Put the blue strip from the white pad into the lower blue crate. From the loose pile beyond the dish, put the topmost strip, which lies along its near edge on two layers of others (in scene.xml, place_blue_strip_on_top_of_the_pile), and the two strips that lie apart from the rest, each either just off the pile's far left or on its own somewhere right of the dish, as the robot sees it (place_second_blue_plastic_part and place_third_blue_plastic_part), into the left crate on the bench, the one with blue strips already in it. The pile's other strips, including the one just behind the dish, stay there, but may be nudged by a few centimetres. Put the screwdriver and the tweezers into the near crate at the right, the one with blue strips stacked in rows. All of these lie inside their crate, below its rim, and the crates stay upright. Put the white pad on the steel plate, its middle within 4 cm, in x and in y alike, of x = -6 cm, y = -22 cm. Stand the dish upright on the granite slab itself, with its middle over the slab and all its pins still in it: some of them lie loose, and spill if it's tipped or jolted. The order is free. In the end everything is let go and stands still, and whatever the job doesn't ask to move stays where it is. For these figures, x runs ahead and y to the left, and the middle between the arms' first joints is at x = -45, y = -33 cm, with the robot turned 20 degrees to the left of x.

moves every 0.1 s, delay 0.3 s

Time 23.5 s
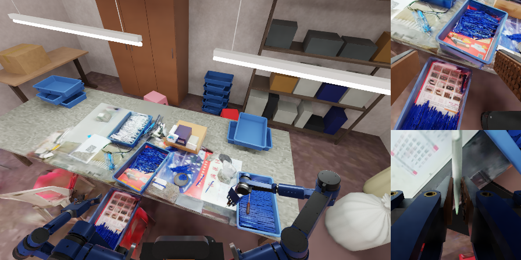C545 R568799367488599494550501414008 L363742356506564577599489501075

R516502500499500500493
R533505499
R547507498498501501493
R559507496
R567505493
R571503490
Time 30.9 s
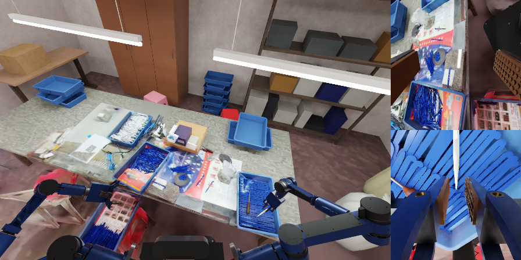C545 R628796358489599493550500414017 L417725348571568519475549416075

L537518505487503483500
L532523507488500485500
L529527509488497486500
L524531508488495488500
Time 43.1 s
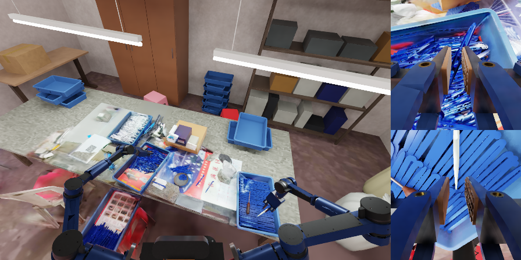C545 R628796358489599493550500414017 L416791469541575551578500437011

hold
L500506500
L500512500
L500515499
L500510499
L500510499
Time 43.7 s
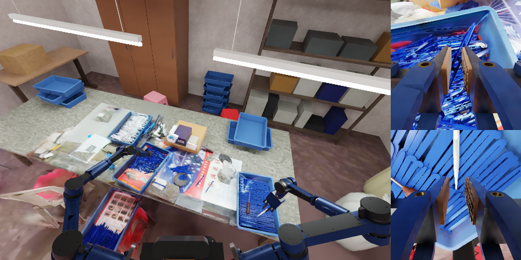C545 R628796358489599493550500414017 L416792468541576551578500437011

L500513500
L500515499
L500510499
L500509499
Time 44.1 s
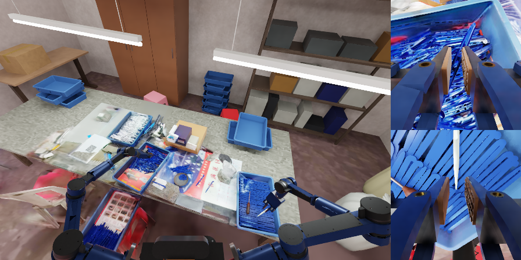C545 R628796358489599493550500414017 L416797468541576551578500437011

L500512500
L500514499
L501510499
L500510499
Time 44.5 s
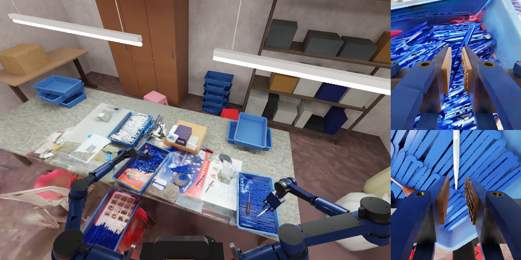C545 R628796358489599493550500414017 L416802468541576551578500437011

L500513500
L500514499
L501510499
L500506500
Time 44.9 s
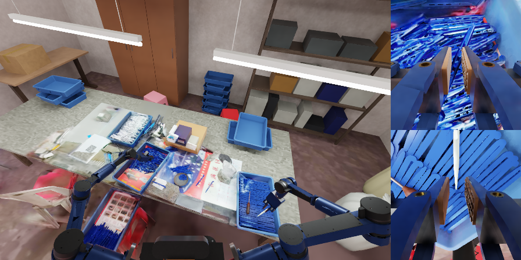C545 R628796358489599493550500414017 L416807468541576551578500437011

L500505500
L500503500500500500515
L500500500500500500515
L500500500500500500511
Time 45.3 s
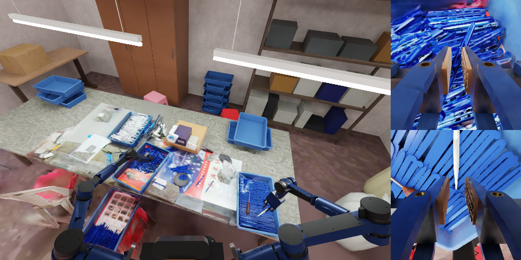C545 R628796358489599493550500414017 L416811468541576551578500437011

hold
hold
hold
hold
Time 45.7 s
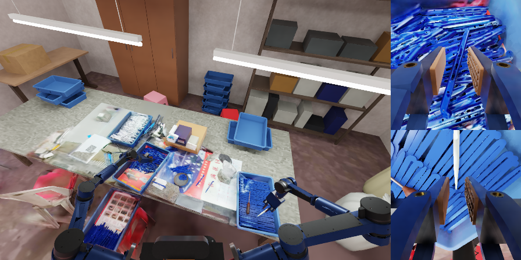C545 R628796358489599493550500414017 L416811468541576551578500437025

L500494500500500500517
L500488500500500500517
L500486500500501500511
L499489501
L500490500500500500517
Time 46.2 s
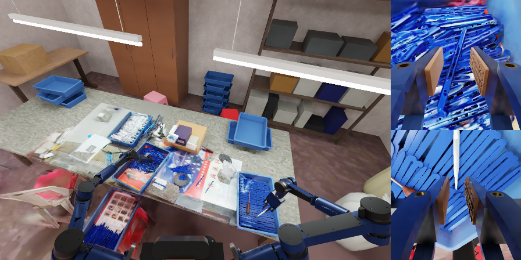C545 R628796358489599493550500414017 L416811467541576550578500437034

L501487500500500500517
L499485501501500500512
L499490500
L499496500
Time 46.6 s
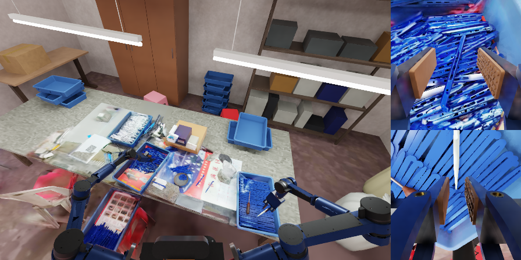C545 R628796358489599493550500414017 L416806467541576550577500437050

hold
hold
hold
L506501498499500500500
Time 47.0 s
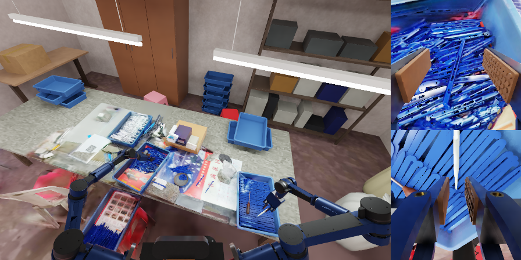C545 R628796358489599493550500414017 L416802467542576550577500436056

L520502493497501500500
L535501489496502501500
L548500485495502502500
L555499482496503502500
L554497482497503503500
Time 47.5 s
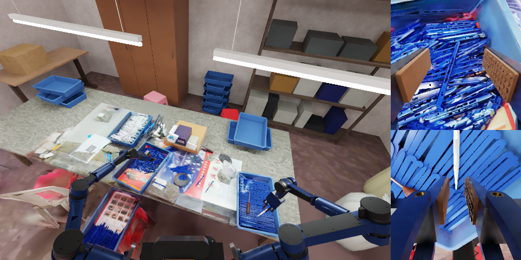C545 R628796358489599493550500414017 L420803466541577548577498437056

L548496483497502503500
L539494487
L523496493
L509498497
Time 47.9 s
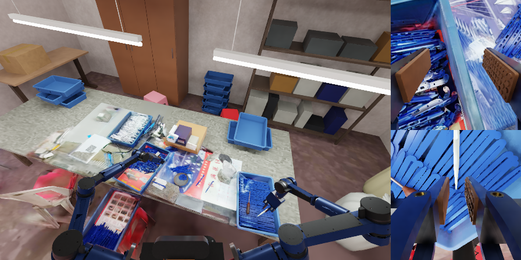C545 R628796358489599493550500414017 L442802459540582542576497435056

L502500499
hold
hold
hold
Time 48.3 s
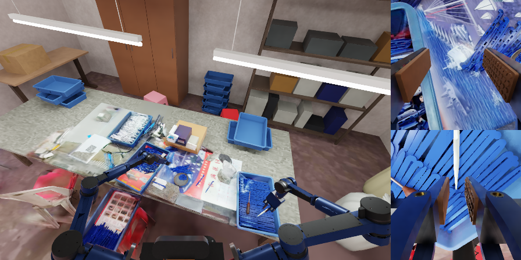C545 R628796358489599493550500414017 L451801456540582541575497434056

L505502499500500501500
L518507494
L537513487499500502500
L553517481499501503500
L567518475
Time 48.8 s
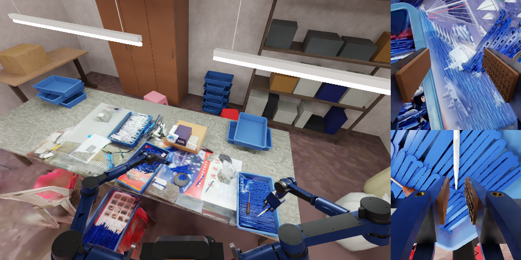C545 R628796358489599493550500414017 L452802456539582541576498435056

L576518468501502501500
L579515463502502500500
L581511458503503499500
L576507457503503498500
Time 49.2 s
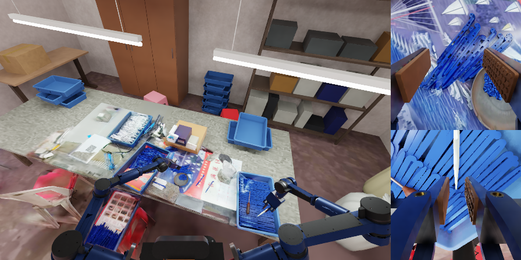C545 R628796358489599493550500414017 L476808448536584541575500434056

L565504460502502497500
L549502468501502498500
L530501479
L512500491
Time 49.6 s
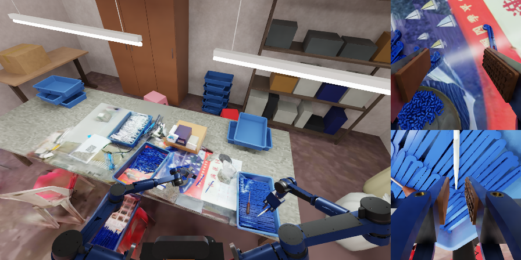C545 R628796358489599493550500414017 L508811432539581544574501433056

L502500498
hold
hold
hold
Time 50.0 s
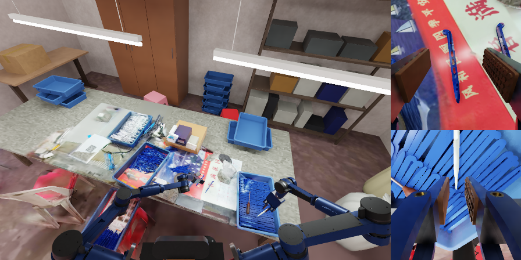C545 R628796358489599493550500414017 L520812424541580543573500431056

hold
L500503501502498499489
L500507501502496498489
L500509499501496498492
L500506500502496499500
L500506500502497499488
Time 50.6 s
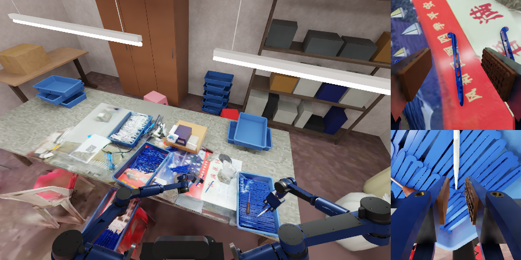C545 R628796358489599493550500414017 L519812426540579546575501434050

L500506499501498499488
L499506500501497499492
L500505500501497499500
L500505499
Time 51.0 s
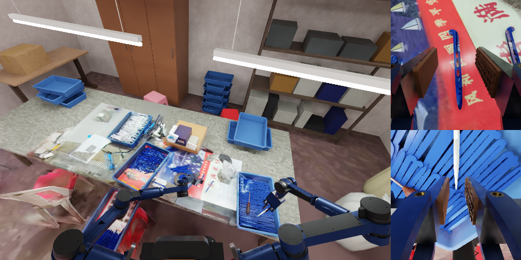C545 R628796358489599493550500414017 L519815426539577550578500438038

L500504500501498500500
L500502500
L501502499
L500503500
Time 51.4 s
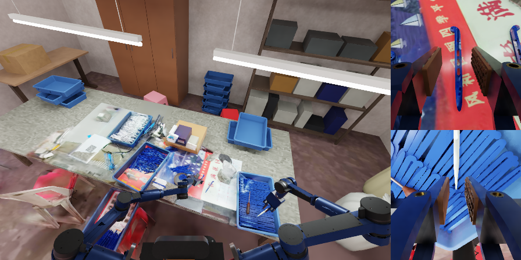C545 R628796358489599493550500414017 L519817426538576553580500441033

L500503500
L500503500
L500503500
L500502499
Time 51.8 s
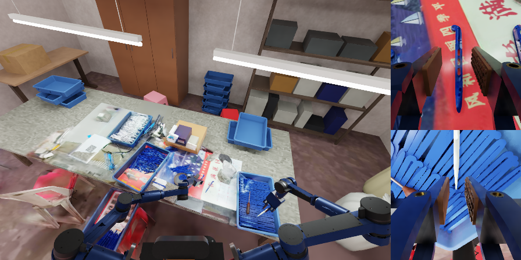C545 R628796358489599493550500414017 L519818426538576553581501442033

L500502499
L500503500
L501503500
L500502500
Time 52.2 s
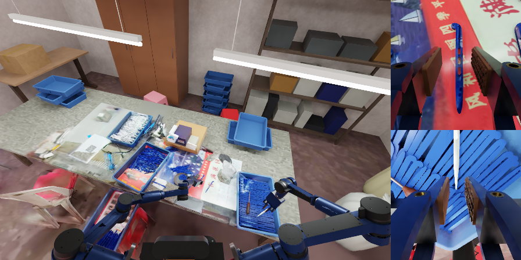C545 R628796358489599493550500414017 L519819426538576553581501442033

L500502500
L500503500
L500502499
hold
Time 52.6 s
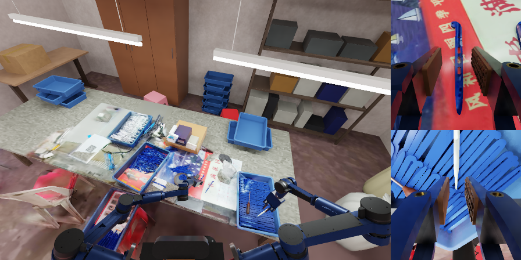C545 R628796358489599493550500414017 L519820426538576554581501442033

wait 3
L501502499
L501503498
L501504498
L500504499
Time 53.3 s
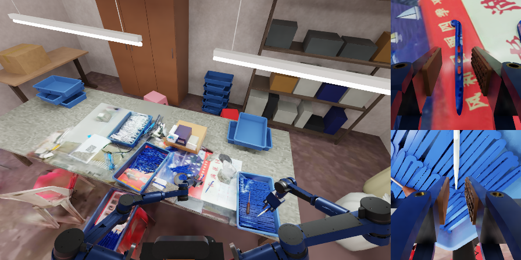C545 R628796358489599493550500414017 L519821426538576553581501442033

L500503499
L500502500
L500501500500500499495
L500501500500500499495
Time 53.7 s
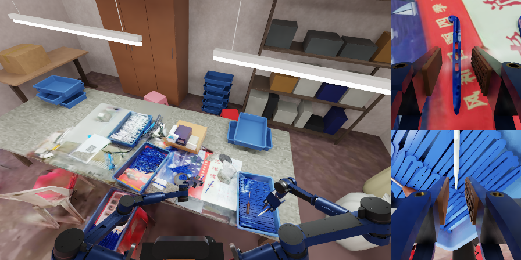C545 R628796358489599493550500414017 L519822425538576553581501442033

L500500500500500500490
L499500500500500500490
L499499500500500500490
L500500499500500500490
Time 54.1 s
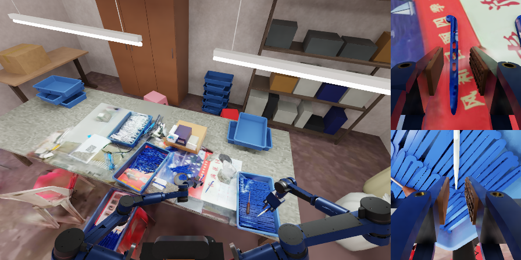C545 R628796358489599493550500414017 L520822425539575553581500441028

L500500500500500500491
L500500500500500500493
L500500500500500500495
L500500500500500500495
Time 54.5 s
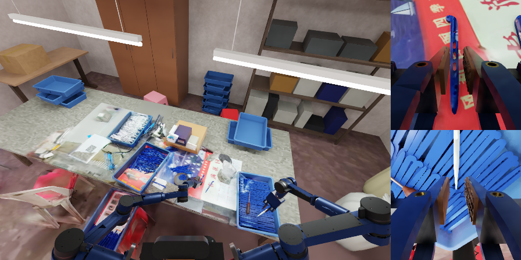C545 R628796358489599493550500414017 L520822425539575553581500441012

L500500500500500500495
L500500500500500500495
L500498500500500500505
L500496500
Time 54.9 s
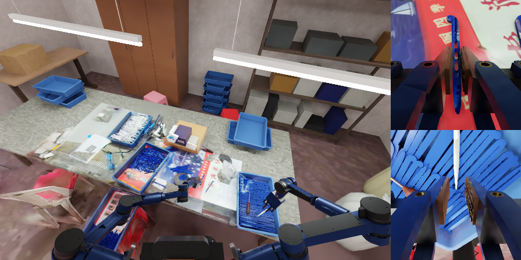C545 R628796358489599493550500414017 L520822425539575553581500441008

L500491500
L500487500
L500487501
L499487501
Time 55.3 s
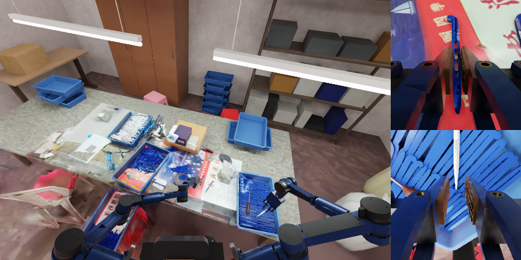C545 R628796358489599493550500414017 L520822424539575553581500441008

L499486501
L500487501
L500487501
L500486501
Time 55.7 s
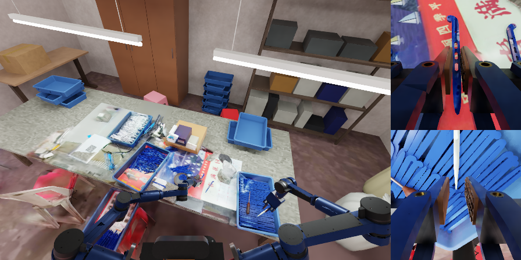C545 R628796358489599493550500414017 L519816424539575553581500441008

L500486501
L500493501
hold
hold
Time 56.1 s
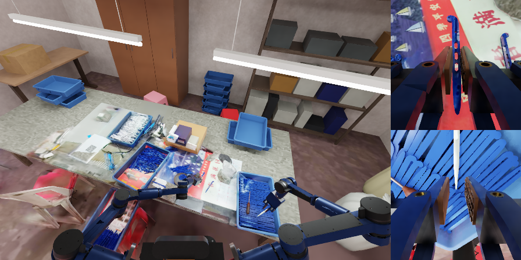C545 R628796358489599493550500414017 L520811425539575553581500441008

hold
L489499507500497501500
L460497529499491501500
L423493553499483501500
L390488568499476501500
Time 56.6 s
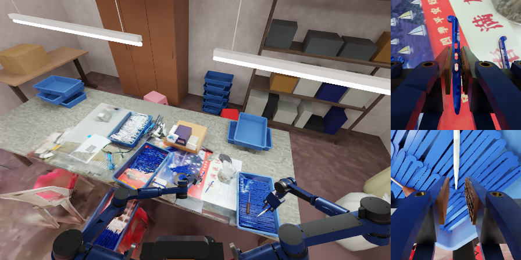C545 R628796358489599493550500414017 L519809425538576553581500442008

L368482570500472501500
L356475564501470501500
L356472551501470500500
L369471537502473500500
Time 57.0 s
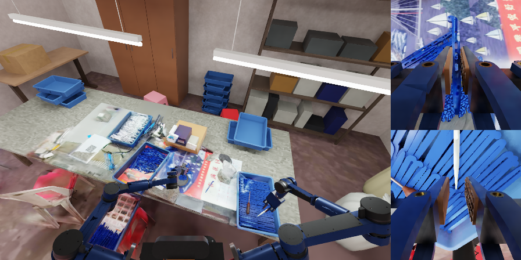C545 R628796358489599493550500414017 L482806447521577560594500467008

L400476521502480500500
L439485511501488500500
L477494503500495500500
L496499501
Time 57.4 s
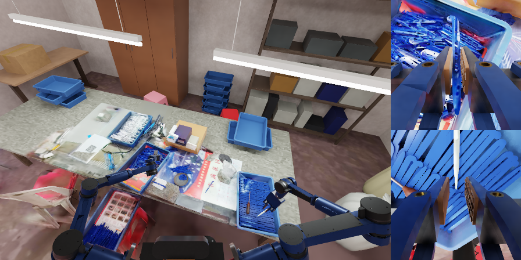C545 R628796358489599493550500414017 L424795465494576565600501509009

hold
hold
hold
hold
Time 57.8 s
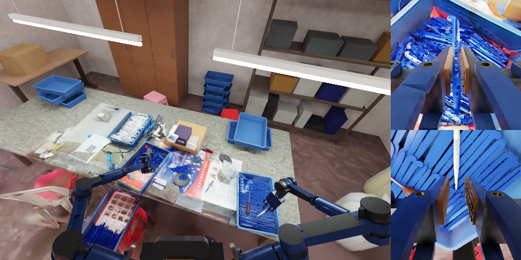C545 R628796358489599493550500414017 L414792466489576565599501516009

L500506499
L500512499
L501513500
L501509500
L500509499
L500513499
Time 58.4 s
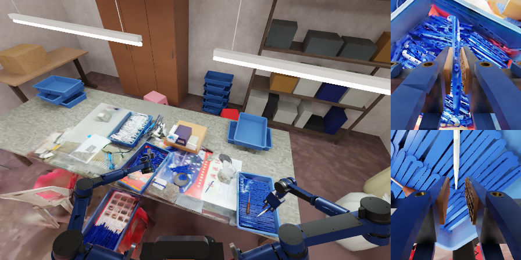C545 R628796358489599493550500414017 L415794467489575565599501516009

L500515499
L501509499
L500509499
L500513500
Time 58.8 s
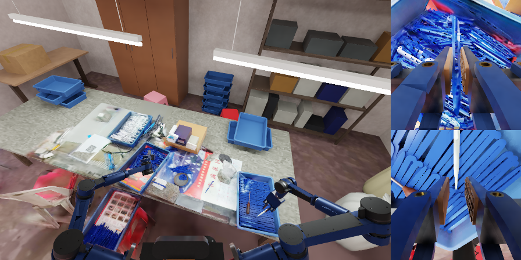C545 R628796358489599493550500414017 L415799466489575565599501516009

L500515499
L501509499
L500509499
L500512499
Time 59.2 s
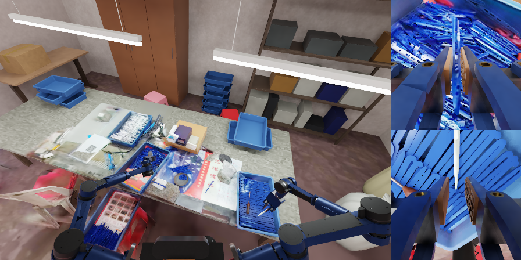C545 R628796358489599493550500414017 L415804466489575565599501516009

L500514499
L500509500
L500506500
L501505500
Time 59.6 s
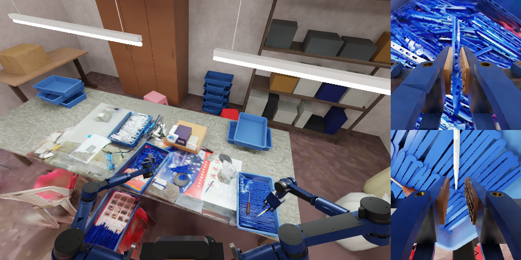C545 R628796358489599493550500414017 L415808466489575565599501516009

L500503499500500500518
L500500500500500500518
L500500500500500500513
hold
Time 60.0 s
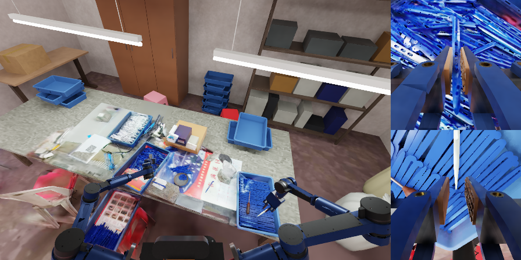C545 R628796358489599493550500414017 L415811466489575565599501516010

hold
hold
hold
L500494500500500500517
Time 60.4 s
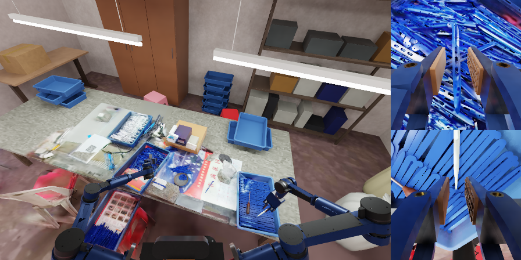C545 R628796358489599493550500414017 L415811466489575565599501516024

L500488500500500500517
L499487500500500500511
L500489501
L500489501500500500517
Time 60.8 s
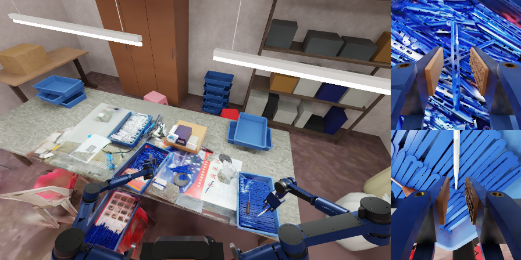C545 R628796358489599493550500414017 L415810466489576565599501516034

L500487500500500500517
L500485500500500500512
L500490501
L500496501
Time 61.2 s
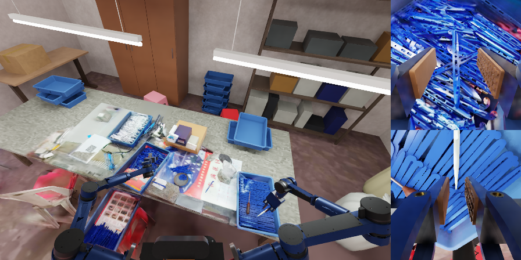C545 R628796358489599493550500414017 L415805466489576564599500516050

hold
hold
hold
L539500494501508500500
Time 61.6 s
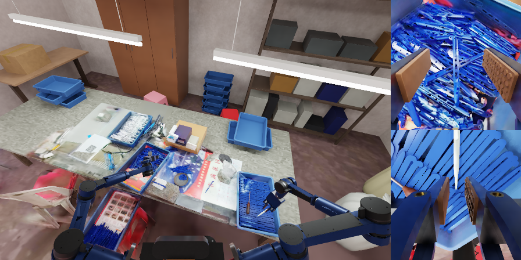C545 R628796358489599493550500414017 L415802466489576564599500516056

L626498474503526500500
L603498477502521500500
L612494463503523500500
L619491456505525500500
L571496470502514499500
L510500495
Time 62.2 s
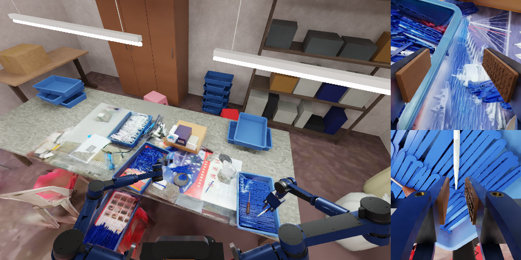C545 R628796358489599493550500414017 L453800458507573568599501488056

hold
hold
hold
hold
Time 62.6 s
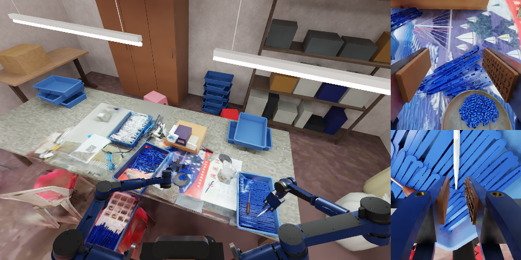C545 R628796358489599493550500414017 L478798449519571568596501471056

L513503494501503500500
L548514477502510499500
L586524454503518499500
L611529430503524498500
L613525416503525496500
L595518420503521496500
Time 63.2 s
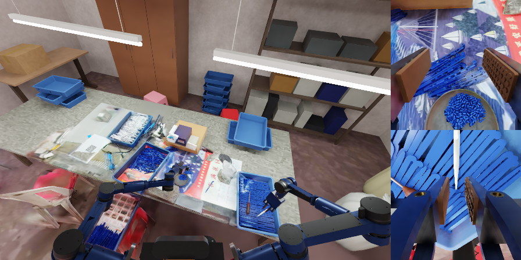C545 R628796358489599493550500414017 L491802444526569567592502462056

L559511445501513498500
L523504476500505499500
L504500495
hold
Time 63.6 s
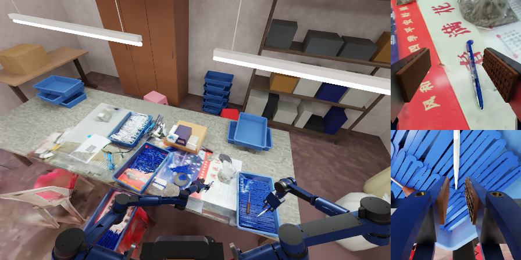C545 R628796358489599493550500414017 L534811413550565558575500434056

hold
hold
L500504500500500500489
L500507501500499500489
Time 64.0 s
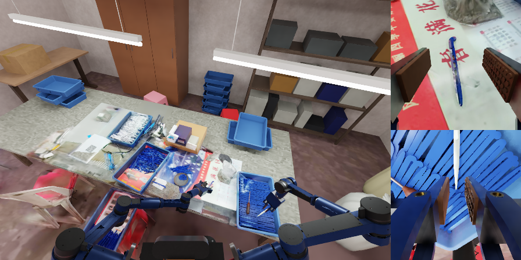C545 R628796358489599493550500414017 L537812410552564556574500432056

L500508500500499500492
L500506499
L500506500500500500489
L500506500500500500489
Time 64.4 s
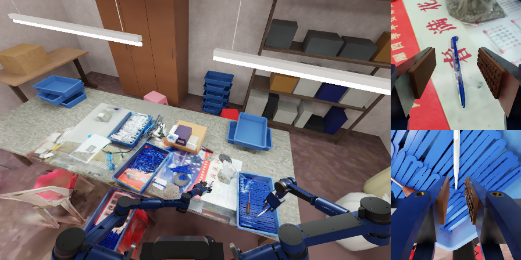C545 R628796358489599493550500414017 L536813411551564557574501433046

L500505499500500500492
L500505500
L500504500
L500504500
